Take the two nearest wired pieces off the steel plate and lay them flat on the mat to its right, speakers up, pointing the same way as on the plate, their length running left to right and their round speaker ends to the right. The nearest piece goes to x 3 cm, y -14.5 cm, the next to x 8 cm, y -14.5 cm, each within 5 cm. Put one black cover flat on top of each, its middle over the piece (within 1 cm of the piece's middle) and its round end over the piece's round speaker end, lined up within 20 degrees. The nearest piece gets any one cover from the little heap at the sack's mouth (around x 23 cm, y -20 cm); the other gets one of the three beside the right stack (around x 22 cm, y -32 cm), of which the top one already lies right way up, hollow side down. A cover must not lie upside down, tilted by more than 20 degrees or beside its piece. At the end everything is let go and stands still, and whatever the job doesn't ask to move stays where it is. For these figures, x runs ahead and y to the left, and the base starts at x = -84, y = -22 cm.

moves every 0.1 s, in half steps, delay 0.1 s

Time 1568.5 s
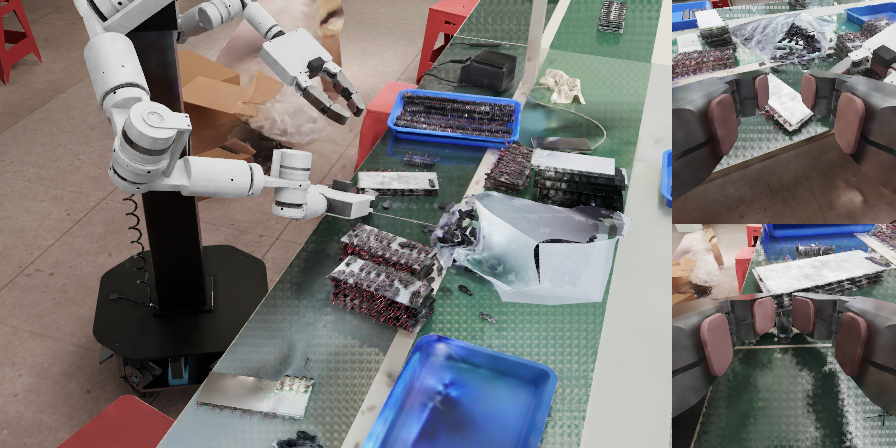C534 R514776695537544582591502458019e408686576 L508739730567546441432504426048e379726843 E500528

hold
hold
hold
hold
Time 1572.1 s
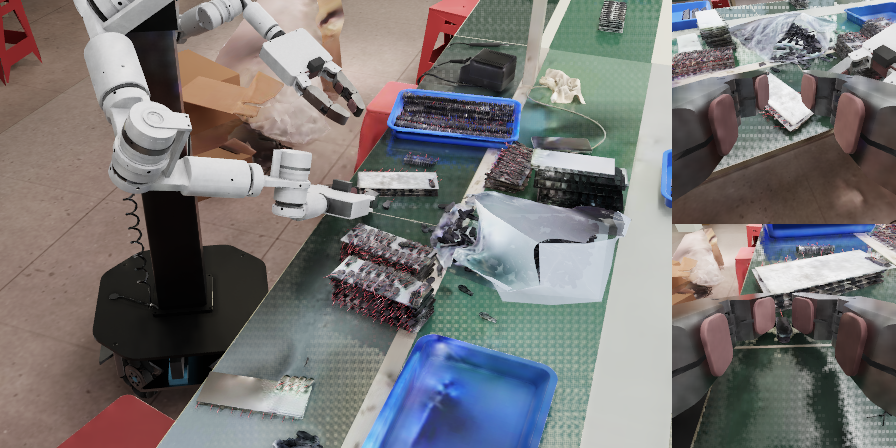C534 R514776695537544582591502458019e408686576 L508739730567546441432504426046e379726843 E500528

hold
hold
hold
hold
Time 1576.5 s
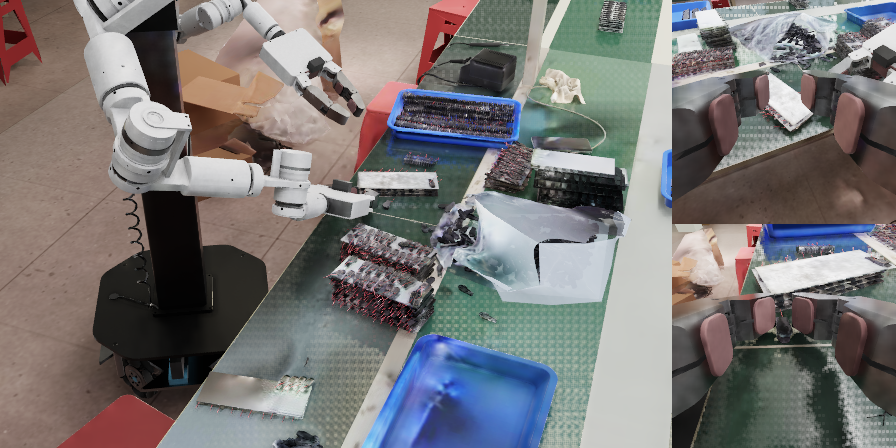C534 R514776695537544582591502458019e408686576 L508739730567546441432504426047e379726843 E500528

hold
hold
hold
hold
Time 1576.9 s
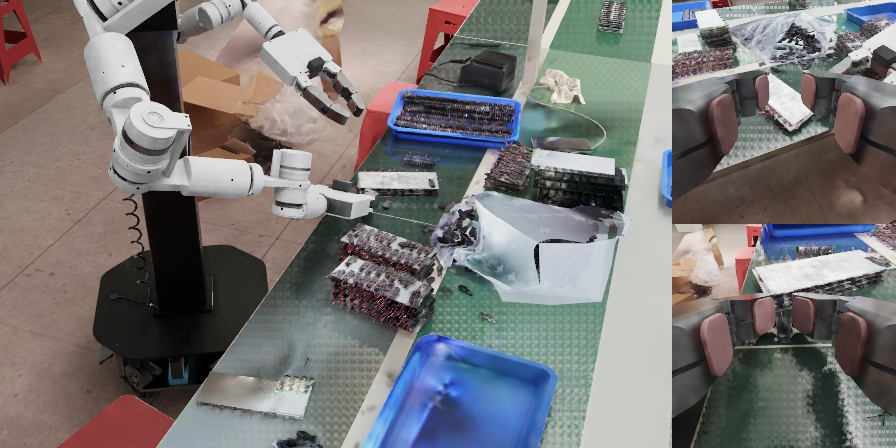C534 R514776695537544582591502458019e408686576 L508739730567546441432504426047e379726843 E500528

hold
hold
hold
hold
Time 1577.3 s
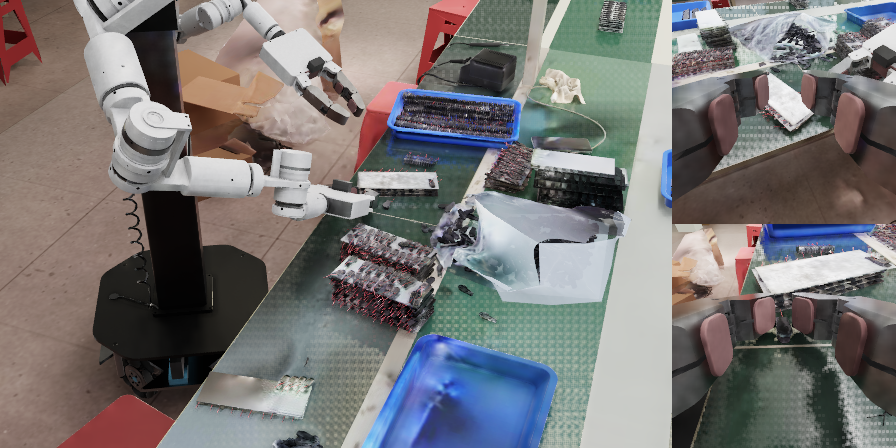C534 R514776695537544582591502458019e408686576 L508739730567546441432504426048e379726843 E500528

hold
R500500500500498500506
R500500500500498500506
hold
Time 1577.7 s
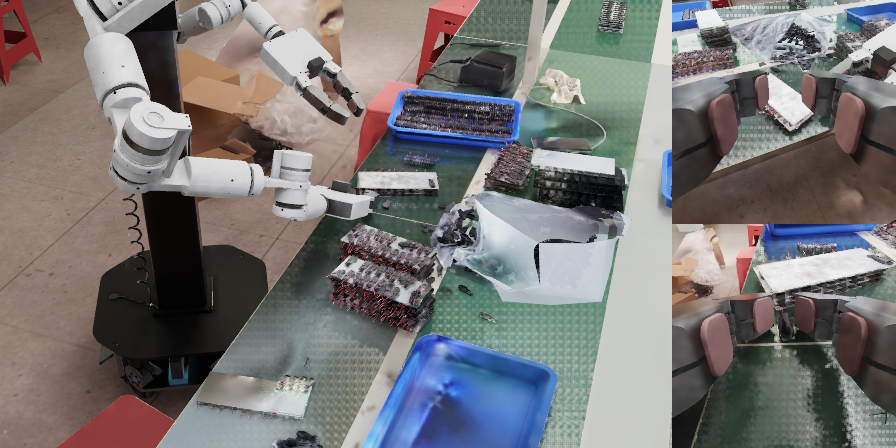C534 R513777695536544582591502459024e408686576 L508739730567546441432504426048e379726843 E500528

hold
hold
hold
hold
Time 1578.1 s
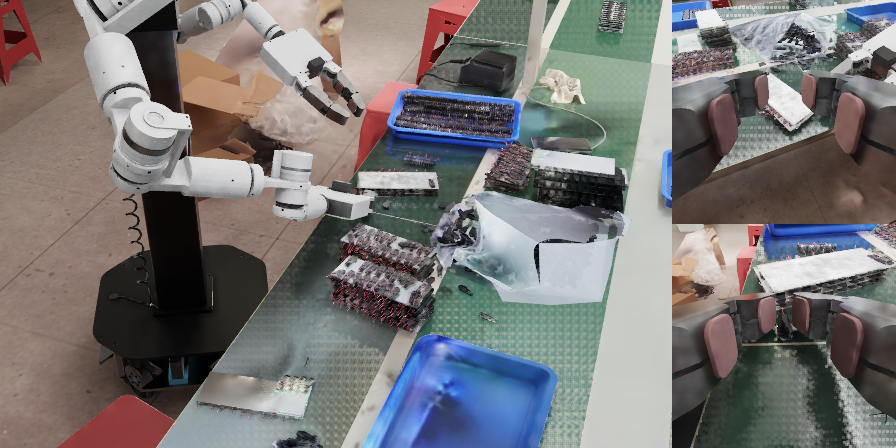C534 R513777695536544582591502459024e408686576 L508739730567546441432504426048e379726843 E500528

hold
hold
hold
hold
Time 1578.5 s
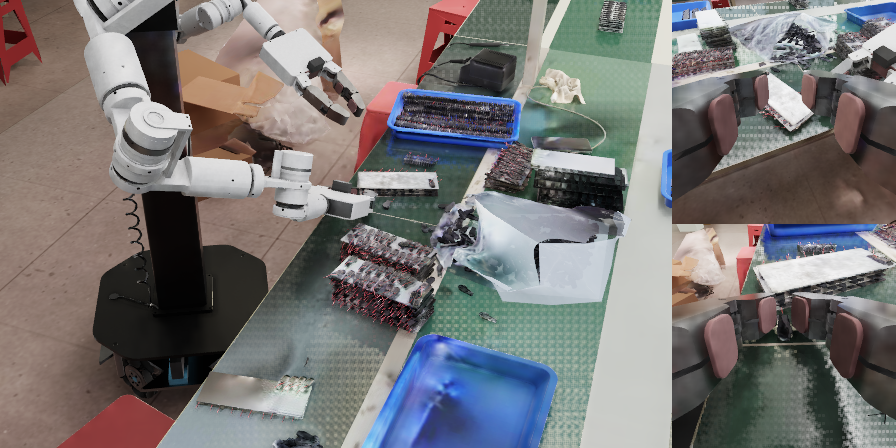C534 R513777695536544582591502459024e408686576 L508739730567546441432504426048e379726843 E500528

hold
hold
hold
hold
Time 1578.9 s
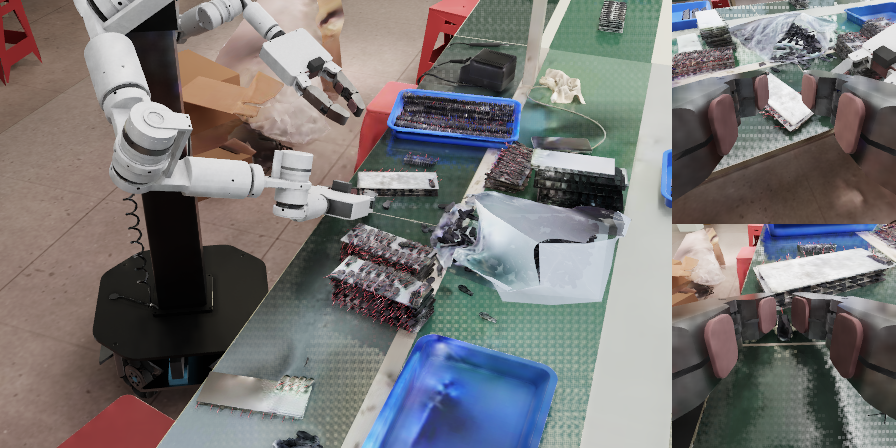C534 R513777695536544582591502459024e408686576 L508739730567546441432504426047e379726843 E500528

hold
hold
hold
hold
